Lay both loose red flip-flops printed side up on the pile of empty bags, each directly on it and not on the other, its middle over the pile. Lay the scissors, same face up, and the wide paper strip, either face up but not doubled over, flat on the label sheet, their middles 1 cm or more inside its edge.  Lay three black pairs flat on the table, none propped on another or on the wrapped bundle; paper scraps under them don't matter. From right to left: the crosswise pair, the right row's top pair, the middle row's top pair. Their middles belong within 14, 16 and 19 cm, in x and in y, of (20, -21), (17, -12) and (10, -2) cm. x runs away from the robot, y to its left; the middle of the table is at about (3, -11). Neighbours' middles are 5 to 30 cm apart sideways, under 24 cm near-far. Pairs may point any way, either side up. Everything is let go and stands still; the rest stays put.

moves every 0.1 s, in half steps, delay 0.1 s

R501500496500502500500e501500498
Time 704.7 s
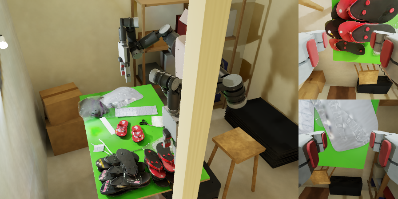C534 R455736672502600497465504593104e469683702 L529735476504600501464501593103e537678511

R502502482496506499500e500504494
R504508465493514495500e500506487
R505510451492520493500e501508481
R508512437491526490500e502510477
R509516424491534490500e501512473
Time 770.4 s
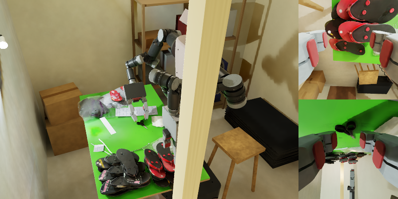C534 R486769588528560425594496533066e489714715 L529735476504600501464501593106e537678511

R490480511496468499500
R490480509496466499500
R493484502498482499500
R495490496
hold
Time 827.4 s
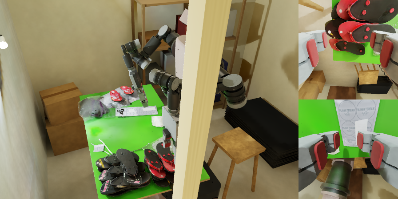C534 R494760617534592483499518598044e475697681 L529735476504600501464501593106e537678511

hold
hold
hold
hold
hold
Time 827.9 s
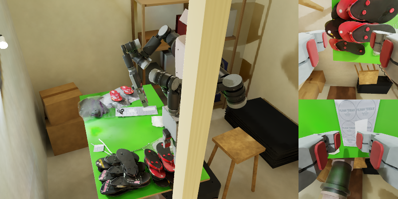C534 R494760617534592483499518598048e475697681 L529735476504600501464501593106e537678511

hold
hold
hold
hold
hold
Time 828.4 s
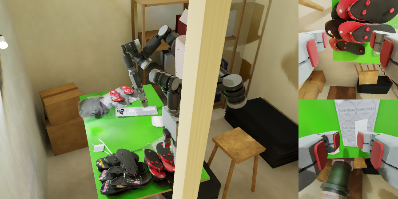C534 R494760617534592483499518598045e475697681 L529735476504600501464501593106e537678511

hold
hold
hold
hold
hold
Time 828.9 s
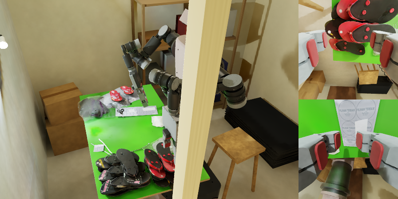C534 R494760617534592483499518598047e475697681 L529735476504600501464501593106e537678511

hold
hold
hold
hold
hold
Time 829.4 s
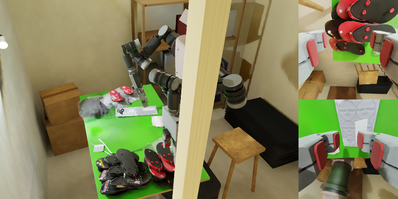C534 R494760617534592483499518598046e475697681 L529735476504600501464501593106e537678511

hold
hold
hold
hold
hold
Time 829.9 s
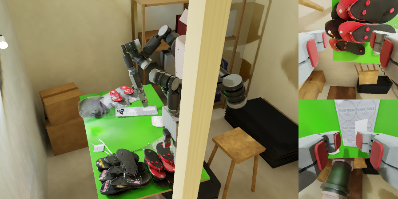C534 R494760617534592483499518598046e475697681 L529735476504600501464501593106e537678511

hold
hold
hold
hold
hold
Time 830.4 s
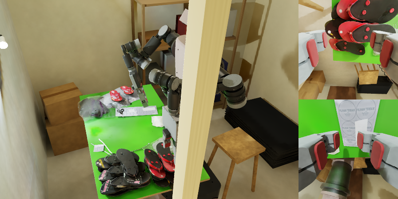C534 R494759617534592483499518598047e475697681 L529735476504600501464501593106e537678511

hold
hold
hold
hold
hold
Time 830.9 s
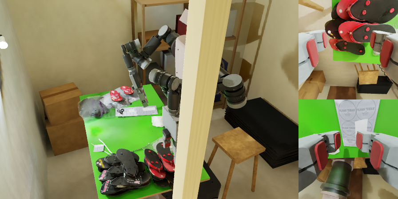C534 R494759617534592483499518598046e475697681 L529735476504600501464501593106e537678511

hold
hold
hold
hold
hold
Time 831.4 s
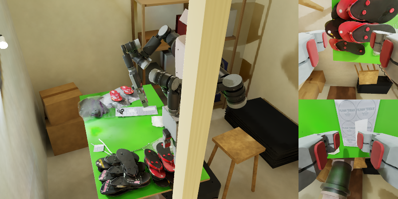C534 R494759617534592483499518598047e474696683 L529735476504600501464501593106e537678511

hold
R472482535503500499500e487482519
R418434608504502499500e465444562
R390386654502502501500e457414595
R420394620495502502500e471424579
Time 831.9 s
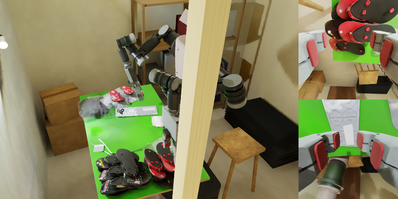C534 R481746636535592485499516599043e471690689 L529735476504600501464501593106e537678511

R465450549e490466539
R493490508
hold
hold
hold
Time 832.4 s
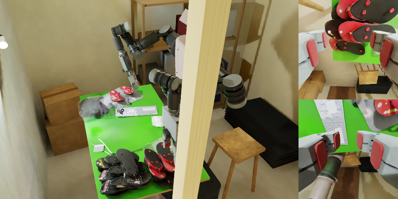C534 R476740643534592483500518598048e468682697 L529735476504600501464501593106e537678511

hold
hold
hold
hold
hold
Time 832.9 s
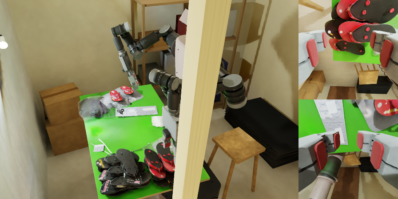C534 R476740643534592483500518598043e468682697 L529735476504600501464501593106e537678511

hold
hold
hold
hold
hold
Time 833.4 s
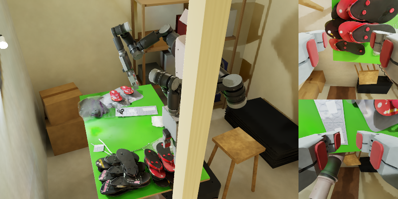C534 R476740643534592483500518598048e468682697 L529735476504600501464501593106e537678511

hold
hold
hold
hold
hold
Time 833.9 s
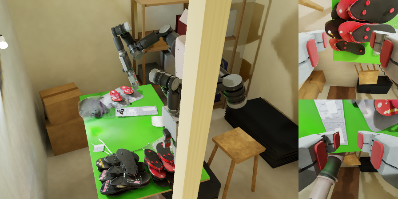C534 R476740643534592483500518598044e468682697 L529735476504600501464501593106e537678511

hold
hold
hold
hold
hold
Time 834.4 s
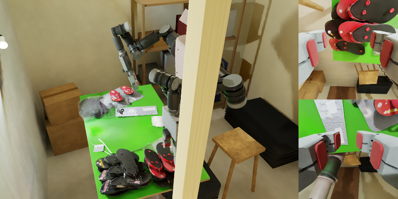C534 R476740643534592483500518598048e468682697 L529735476504600501464501593106e537678511

hold
hold
hold
hold
hold
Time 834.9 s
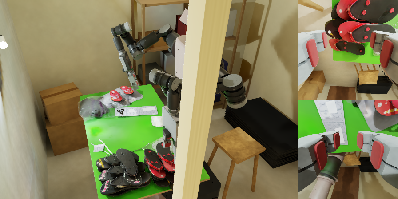C534 R476740643534592483500518598044e468682697 L529735476504600501464501593106e537678511

hold
hold
hold
hold
hold
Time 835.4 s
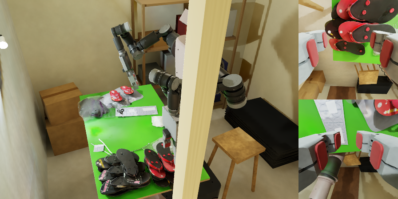C534 R476740643534592483500518598047e468682697 L529735476504600501464501593106e537678511

hold
hold
hold
hold
hold
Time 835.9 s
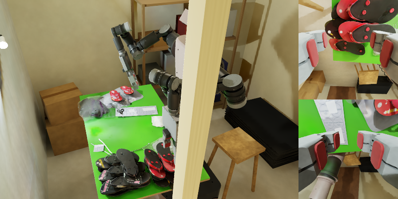C534 R476740643534592483500518598047e468682697 L529735476504600501464501593106e537678511

hold
hold
hold
hold
hold
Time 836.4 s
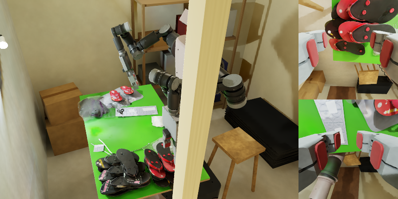C534 R476740643534592483500518598044e468682697 L529735476504600501464501593106e537678511

hold
hold
hold
hold
hold
